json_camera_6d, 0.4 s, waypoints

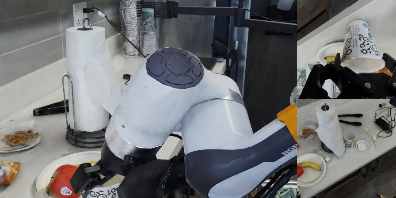R -83 165 702, -33 60 72, -81 21 -55, 89. Camera 502, 0 -93 -36
{"arm": {"position": [-0.083, 0.165, 0.702], "rotation": [0.479, 0.770, -0.420, -0.812, 0.207, -0.547], "gripper": 0.089}}

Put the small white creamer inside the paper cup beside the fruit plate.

{"arm": {"position": [-0.078, 0.124, 0.683], "rotation": [0.477, 0.771, -0.421, -0.813, 0.206, -0.545], "gripper": 0.089}}
